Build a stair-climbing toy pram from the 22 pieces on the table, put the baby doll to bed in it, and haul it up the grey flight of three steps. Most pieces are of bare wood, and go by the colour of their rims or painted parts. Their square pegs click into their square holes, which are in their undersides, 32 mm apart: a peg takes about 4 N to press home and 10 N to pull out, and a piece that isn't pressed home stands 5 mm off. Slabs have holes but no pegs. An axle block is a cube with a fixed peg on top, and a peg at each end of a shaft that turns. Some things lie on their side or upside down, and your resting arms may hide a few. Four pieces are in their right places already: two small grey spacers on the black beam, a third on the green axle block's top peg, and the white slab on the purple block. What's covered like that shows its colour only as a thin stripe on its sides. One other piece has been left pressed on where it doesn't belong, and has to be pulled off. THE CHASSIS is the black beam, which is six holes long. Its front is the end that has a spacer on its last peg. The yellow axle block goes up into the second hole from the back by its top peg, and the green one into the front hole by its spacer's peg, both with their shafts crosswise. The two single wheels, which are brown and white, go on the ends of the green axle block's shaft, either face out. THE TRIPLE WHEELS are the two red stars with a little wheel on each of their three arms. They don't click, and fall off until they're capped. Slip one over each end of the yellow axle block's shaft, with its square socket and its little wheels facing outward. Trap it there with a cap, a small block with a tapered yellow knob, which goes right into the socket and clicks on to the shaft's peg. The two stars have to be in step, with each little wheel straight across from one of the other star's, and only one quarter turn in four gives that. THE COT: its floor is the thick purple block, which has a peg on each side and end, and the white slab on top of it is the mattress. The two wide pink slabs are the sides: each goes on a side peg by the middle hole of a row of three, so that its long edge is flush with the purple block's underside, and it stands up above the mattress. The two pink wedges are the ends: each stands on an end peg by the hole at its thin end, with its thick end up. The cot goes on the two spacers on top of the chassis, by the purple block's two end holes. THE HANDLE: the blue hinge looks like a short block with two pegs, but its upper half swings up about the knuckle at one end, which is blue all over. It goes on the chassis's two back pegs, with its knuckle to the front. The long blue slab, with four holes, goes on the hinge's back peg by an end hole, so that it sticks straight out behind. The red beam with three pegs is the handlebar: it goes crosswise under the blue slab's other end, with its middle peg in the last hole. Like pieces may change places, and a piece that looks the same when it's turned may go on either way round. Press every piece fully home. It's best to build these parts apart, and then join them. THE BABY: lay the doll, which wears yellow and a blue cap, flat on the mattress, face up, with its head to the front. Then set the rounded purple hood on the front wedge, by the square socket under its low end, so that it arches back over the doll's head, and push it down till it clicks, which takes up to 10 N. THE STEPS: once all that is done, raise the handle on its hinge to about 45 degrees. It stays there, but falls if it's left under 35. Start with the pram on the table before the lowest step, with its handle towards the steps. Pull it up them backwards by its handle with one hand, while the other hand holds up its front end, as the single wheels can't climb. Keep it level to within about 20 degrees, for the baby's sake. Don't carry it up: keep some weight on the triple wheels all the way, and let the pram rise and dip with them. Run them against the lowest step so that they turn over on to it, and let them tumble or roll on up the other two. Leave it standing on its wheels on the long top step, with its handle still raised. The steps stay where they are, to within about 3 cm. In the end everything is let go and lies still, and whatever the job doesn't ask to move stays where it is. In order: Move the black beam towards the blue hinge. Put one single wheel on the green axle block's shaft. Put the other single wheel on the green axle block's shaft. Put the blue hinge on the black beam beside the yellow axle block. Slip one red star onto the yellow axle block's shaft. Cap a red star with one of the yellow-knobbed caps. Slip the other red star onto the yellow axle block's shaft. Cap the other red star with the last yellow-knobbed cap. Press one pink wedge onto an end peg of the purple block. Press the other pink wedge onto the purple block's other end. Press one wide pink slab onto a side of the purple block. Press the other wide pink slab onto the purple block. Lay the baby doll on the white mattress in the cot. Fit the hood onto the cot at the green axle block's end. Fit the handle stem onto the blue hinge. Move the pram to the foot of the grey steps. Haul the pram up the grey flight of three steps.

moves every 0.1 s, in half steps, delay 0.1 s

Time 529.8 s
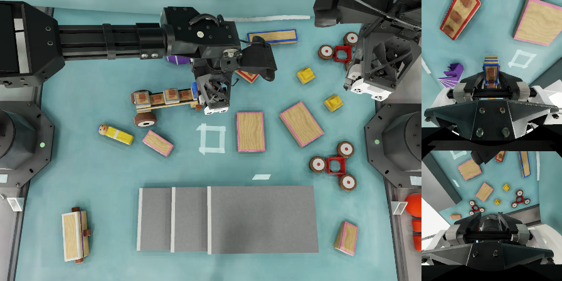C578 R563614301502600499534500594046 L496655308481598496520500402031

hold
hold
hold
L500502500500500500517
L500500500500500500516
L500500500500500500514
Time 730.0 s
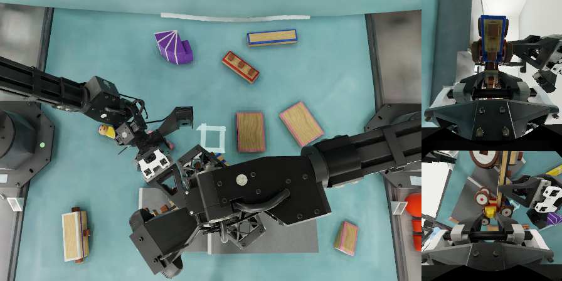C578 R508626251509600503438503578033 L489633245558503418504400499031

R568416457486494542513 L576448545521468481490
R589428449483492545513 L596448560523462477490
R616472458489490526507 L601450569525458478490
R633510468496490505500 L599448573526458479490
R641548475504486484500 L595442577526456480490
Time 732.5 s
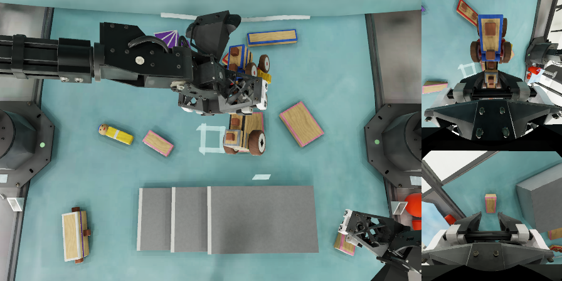C578 R582657232501600502409500541045 L518635292544590505589457489031

R503504499 L449514491490484548490
R503502499 L452506495495484543490
L454502496496486540490
L468502499498490530490
L480506500498492519490
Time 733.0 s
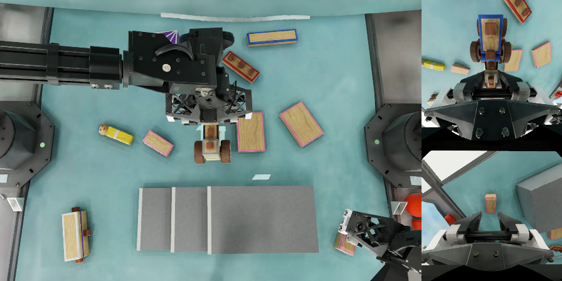C578 R582658232501600502409500541045 L504644289505600502600494501031

R503502499 L497506503499494506490
L507506505
L510496507
L510492507
L508488506
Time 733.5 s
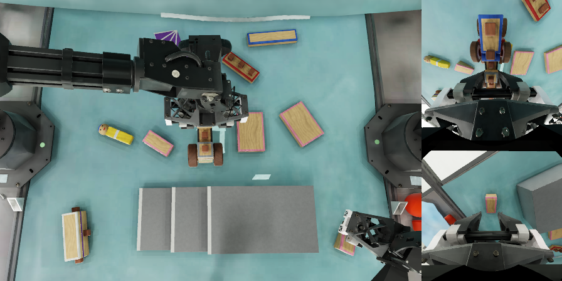C578 R582658232501600502409500541045 L501649289498600501600502504031

L508486506
L508486506
L508486506
L508486506
L508486506
L508486506
L508486506
L507488503
L506490502
L503492503
L503492503
L503494503
L503492503
L501492503
L503492503
L503492503
L503492503
L503492503
L501492503
L501492503
L501492503
L503492503
L503500503501502498490
L501510503
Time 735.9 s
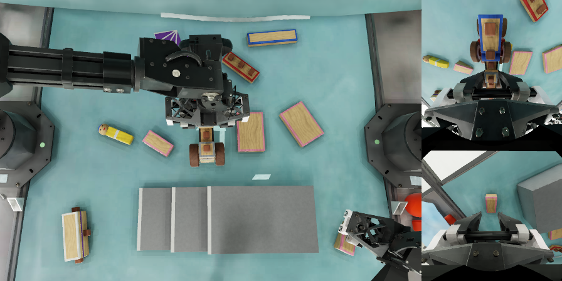C578 R582658232502600502409500541045 L502648289499600501600501504031

L501516503500504500490
L497520501501506503490
L494524504500504504490
L493524501
L491522501
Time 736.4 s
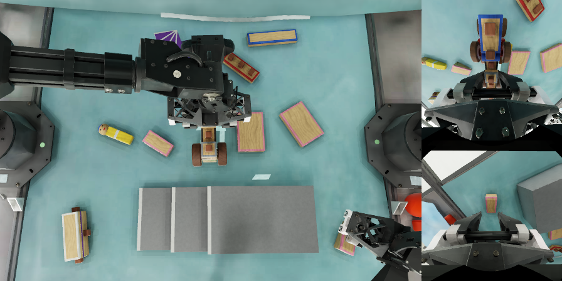C578 R582658232502600502409500541045 L503649289501600501600499503031

L491522501
L491524501
L491522501
L491520501
L491518501
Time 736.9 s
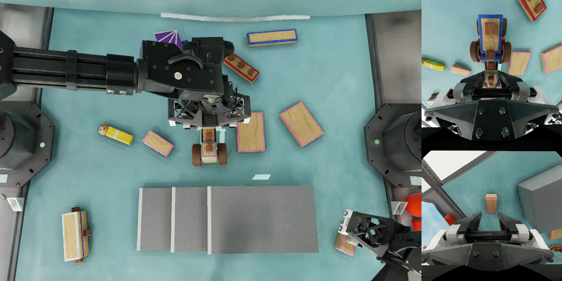C578 R582658232502600502409500541045 L503650289501600501600499503031

L491518501
L491516501
L496510500
L497506501
L497504501
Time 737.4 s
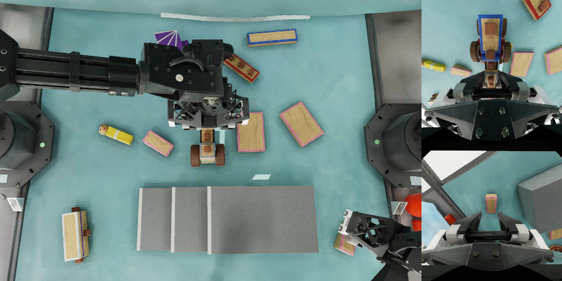C578 R582658232502600502409500541045 L502652289499600501600500502031

L497504501
hold
L498502504
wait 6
L499502502500500500514
L500502500500500500509
L499502502500500500506
L498502504
hold
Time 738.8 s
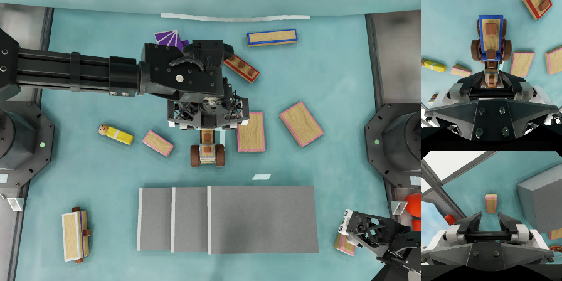C578 R582658232502600502409500541045 L502652289499600501600501502039

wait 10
L501476498
L503454499
L499420482501514498500
L498396464500528496500
L482414429498554495500
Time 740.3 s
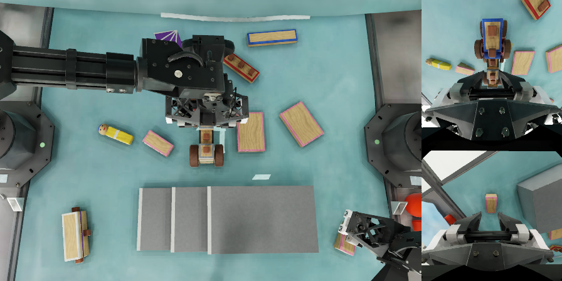C578 R582658232502600502409500541045 L500645288497600501600503495039

L471442399498576495500
L458470384498588495508
L446484386497590497508
L440488396497588497505
L437490404497588497500
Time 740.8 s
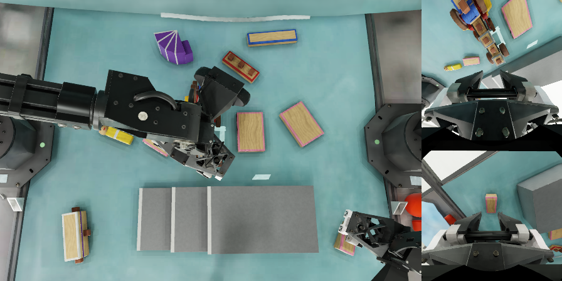C578 R582658232502600502409500541045 L491639268498600501580502441046

L431494407497588497500
L427496410497588497500
L423498420496586498500
L422500423496588498500
L416504432498588499500
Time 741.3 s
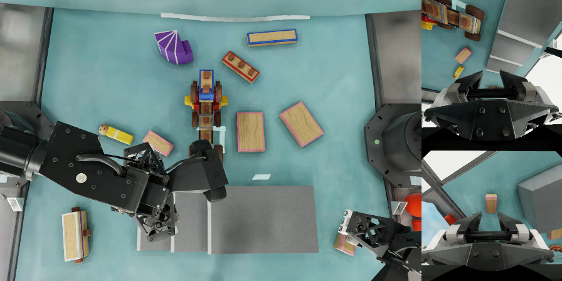C578 R582658232502600502409500541045 L474639249499600500523500403047

L415504434496588498500
L412508441496586498500
L410510446498586499500
L408510455498586499500
L408512461498588499500
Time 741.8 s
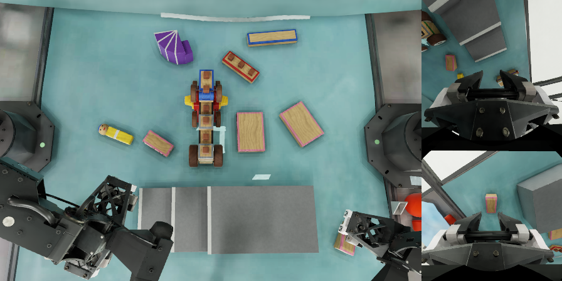C578 R582658232502600502409500541045 L454641238499600499455499411047

L409516468498588499500
L410518472498586499500
L417518480497578501500
L424518485497572501500
L439522491497558501500
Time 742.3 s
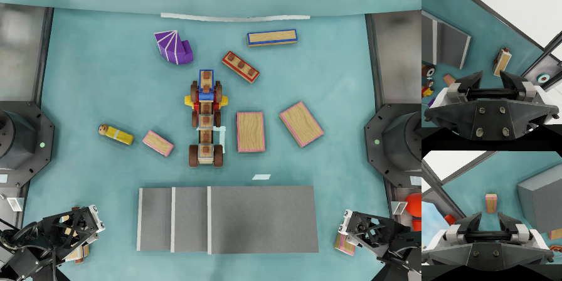C578 R582658232502600502409500541045 L433644234499600499407498464047

L449530491498548499500
L468536493499526502500
L483540495499512502500
L493530497
L493520497
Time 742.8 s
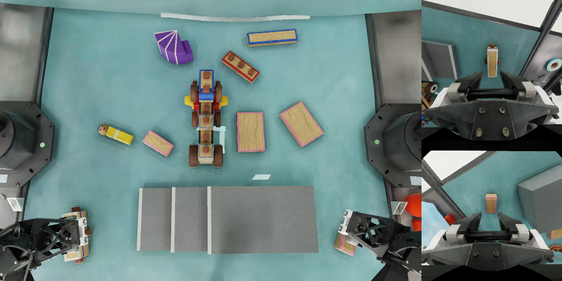C578 R582658232502600502409500541045 L428650234500600498401499484047

L495512496
L494510498
L494510498
L494510498
L495508496
L495510496
L495510496
L495510496
L494510498
L495510496
L494506498
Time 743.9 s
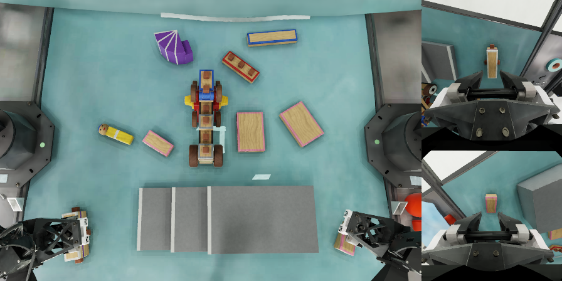C578 R582658232501600502409500541045 L427651234499600498401499484047

L497504497
L494506498
L496506498
L497504497
L496504498
L497504497
L497506497
L496506498
L497504497
R498512499 L498516495
R495522502 L499528491502502501500
R494532504 L498538490
R496538509501500498500 L497540488
R498538510 L495540491
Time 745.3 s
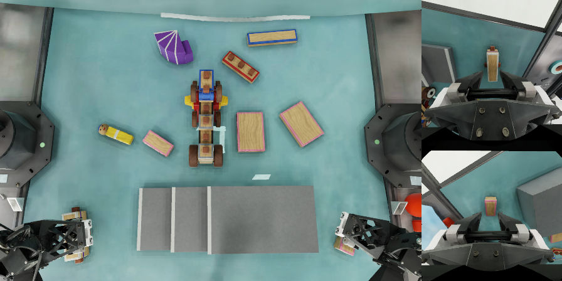C578 R581661230501600501409500541045 L428656233499600498401499485047

R502538512 L495536496
R504536510 L496534498
R504536510 L496534500
R504526510 L496524500
R506516511 L494514499
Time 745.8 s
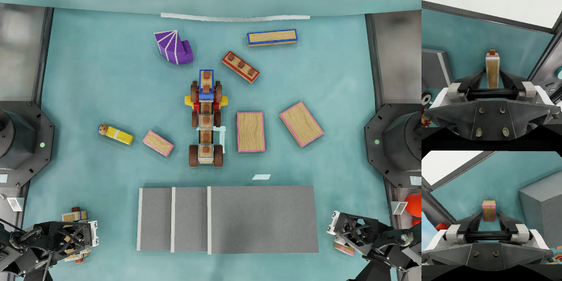C578 R580667230500600500409500541045 L428662232499600498401499485047

R506510511 L494508499
R505508513 L496506500
R506508511 L496504498
R505508513 L496506498
R506508511 L496504498
R505508513 L496506498
R505508513 L496504498
R506508511 L496504500
R506506511 L496504498
R506506511 L496504498
R506508511 L494504498
R506508511 L496504498
R508508512 L496504498
R506506511 L496504498
R506506511 L496504498
R505508513 L496506498
R506508516 L496506498
R507510518 L494506499
R508510517 L494504498
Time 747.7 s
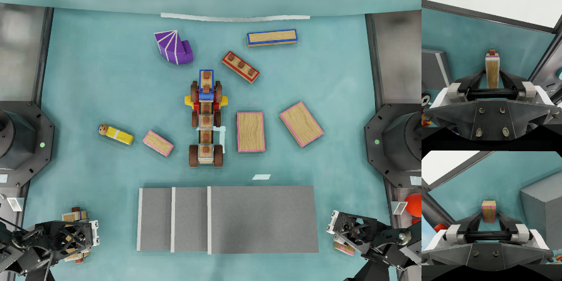C578 R581668231501600501409500541045 L428662232499600499401499485047

R506508516 L496504500
R504506510 L494504498
R504504510 L496504498
R504504510 L496504500
R504506510 L496504500
R504506510 L496504500
R504506510 L494504498
R506506511 L496504500
R505506513 L496504498
R504504510 L496504500
R501504507 L496504500
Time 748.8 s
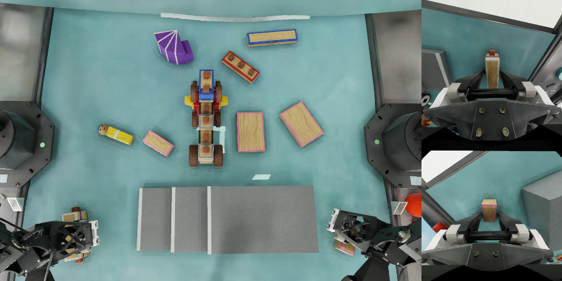C578 R581669232501600501409500541045 L428662232499600499401499485047

R503504508 L496504500
R503502508 L496504498
R503502508 L496504500
R501502507 L496504498
R504504506 L498504499
R503502508
R503502508
R501502507
R502502505
R504502506
R501502507503498499460 L498500499499502502460
R502502505503498499460 L498500499499502502460
R502502505503500499468 L500500500500500500467
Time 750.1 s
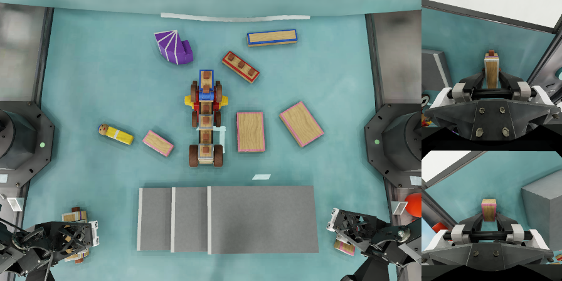C578 R581669232501600501409501541031 L427663232499600499401498485032

R501504507503500499470 L500500500500500500470
R501504507503500499470 L500500500500500500470
R502502505503500499470 L499500502500502500470
R502502505
R502502505
R502504505
R500502504
R502504505
R502504505
R502502505
R501504507
R502504505
R500502504
R502502505
R500502504
R502504505
R500502504
R502504505
R500502504
R500480504 L502478501
R499458506 L503458499
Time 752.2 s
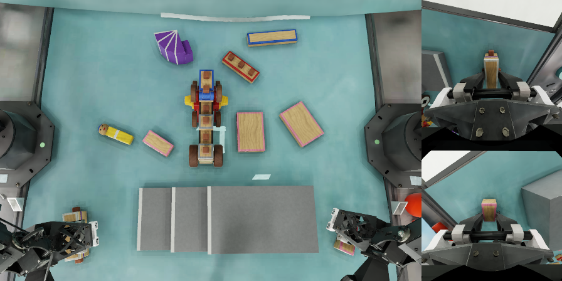C578 R582668233502600503409501541030 L427662233498600499401498486031

R474422511503512497490 L542440494488480488490
R449398513507526494490 L585428484473464476490
R433378530511538489490 L625424492464448467490
R430370542514542488490 L648422500460442461490
R438362554514544487490 L651416514459442459490
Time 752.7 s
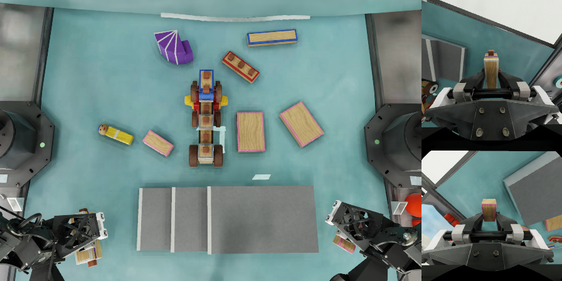C578 R574650237509599508416503554030 L439653232511599487406506466031

R448360561513544486490 L648412526460444457490
R462356569513542486490 L644408540460444455490
R471356573510540487490 L640406549462446456490
R481356576507540488490 L637414567463446454490
R482356577506542492490 L634418579464446452490
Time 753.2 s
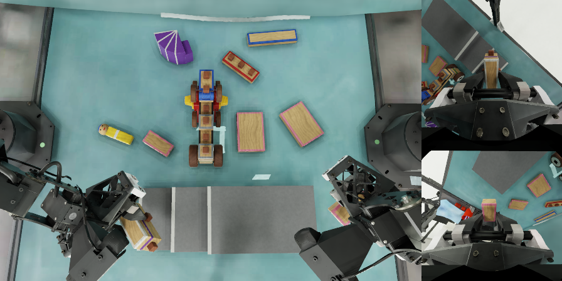C578 R564618252526596513440506579030 L471638240550582474436516425031

R449376574500546504490 L627428595465446448490
R416396569495546517490 L618438607466448447490
R385428566492542529490 L599452620470450448490
R369450564491538537490 L584458629472450449490
R363462566492534540490 L563462627475456452490
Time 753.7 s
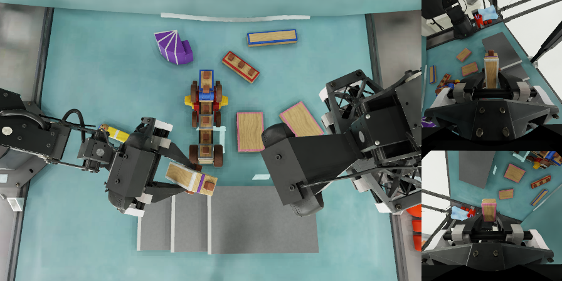C578 R548599266519598503465504594030 L494627260582554483471513405031

R365464573493534543490 L547460620478460456490
R380466577496530540490 L530464602486470461490
R395466577498528536490 L520468587488474467490
R416472571500522530490 L513474566491482475490
R431476560502518527490 L509476550493486480490
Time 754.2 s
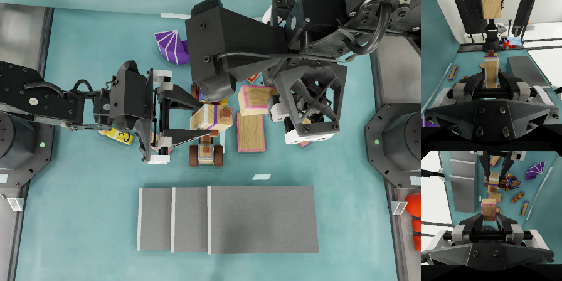C578 R520593284490599499488500599030 L502620284597526501501503400031

R456496538501512518490 L506484531497492488490
R472514519500506511490 L505490513497496492490
R486510507499502506490 L503492508
R497506503 L504494506
L504492506
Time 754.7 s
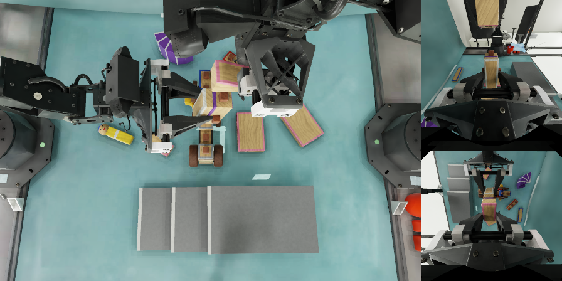C578 R513594289482598500493499600031 L503619287598521504504502400031

L504492506
L505492504
L505490504
R502496501 L504492506
R502494501 L506492507
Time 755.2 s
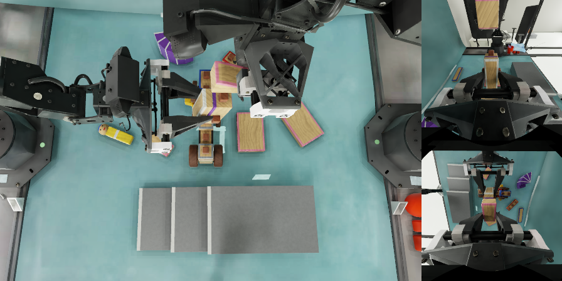C578 R513595289482598499493499600031 L503619287598521504504502400031

R502496501 L504494506
R503496499 L505492504
R502496501 L504494506
R502494501 L505490504
R502494501 L504494506
R502494501 L506492507
R503494499 L504494506
R502494501 L506490507
R501494498 L505492504
R502494501 L504494506
R502494501 L506492507
R502494501 L504494506
R502496501 L505490504
R501494498 L506492507
R490512493501500498490 L504492506
R478532491502500496490 L504494506
R473528491503500499490 L505492504
R476518490501500503490 L506492507
R481510494 L507492505
R483512493500500504490 L505490504
R487518495 L505492504
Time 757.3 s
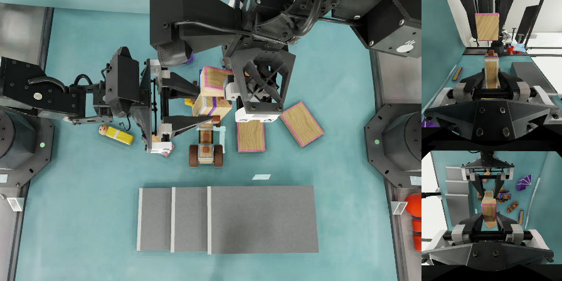C578 R509598289481598500494499600031 L503619287598521504504502400031

R492524494 L507492505
R496518494 L504494506
R496510494 L507492505
R498508495 L504494506
R499508493 L504492506
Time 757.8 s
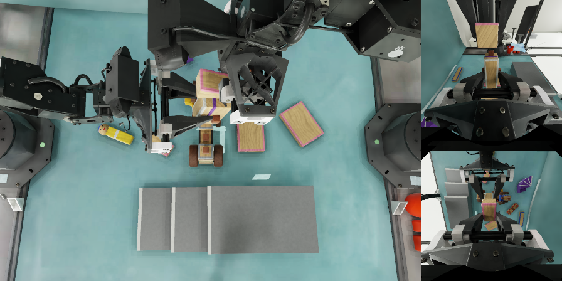C578 R508601289480598500494498600031 L503619287598521504504502400031

R499506493 L507490505
R497504492 L505490504
R499504493 L505490504
R498504495 L505492504
R499504493 L507492505
R499504493 L506490507
R499504493 L504492506
R499504493 L504494506
R498504495 L505490504
R499504493 L506490507
R499504493 L505490504
R499504493 L504492506
R499508491 L506492507
R500510489499498502490 L505492504
R498512490 L505492504
R499504493 L506490507
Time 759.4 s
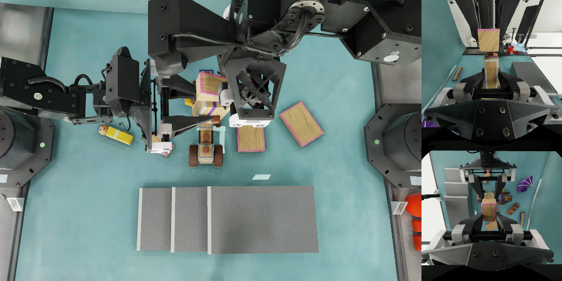C578 R508603288480598500494499600031 L503619287598521504504502400031

R501504494 L505492504
R500502496 L505492504
R501498494 L504492506
R501498494 L507492505
R501496494 L505492504
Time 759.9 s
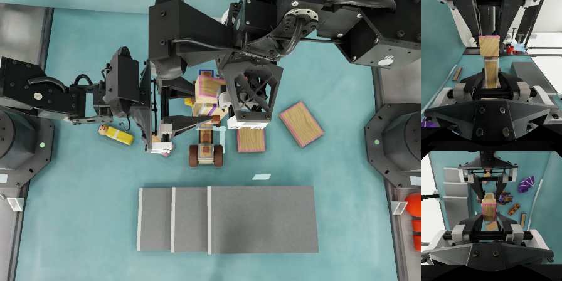C578 R508605288480598500494499600031 L503619287598521504504502400031

R501496494 L504492506
R502496494 L504494506
R502496494 L506490507
R502496494 L506490507
R502496494 L505492504
R502494494 L506490507
R502494494 L506492507
R501496498 L506490507
R500494500 L506490507
R501494498 L505490504
R501494498 L506490507
R501494498 L506490507
R500496500 L504492506
R500496500 L505490504
R501494498 L506490507
R500496500 L506490507
R500494500 L506492507
R500494500 L505490504
R501494498 L506492507
R500498500 L506490507
R497502501500500504490 L505490504
R499502502500498504490 L506490507
R499504502501494503490 L506490507
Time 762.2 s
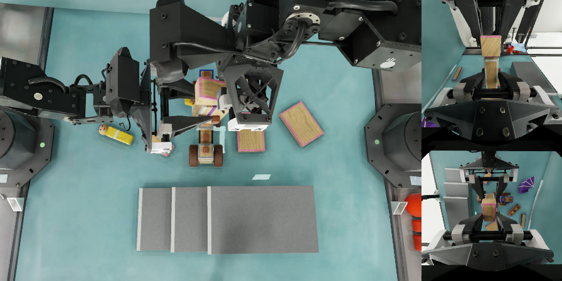C578 R507605287479598500493499600031 L503619287598522504504502400031

R499504502500500500490 L506488507
R500504500498508499490 L507488505
R499506502500502500490 L506490507
R500508500503494499490 L506490507
R499504502502496501490 L507488505
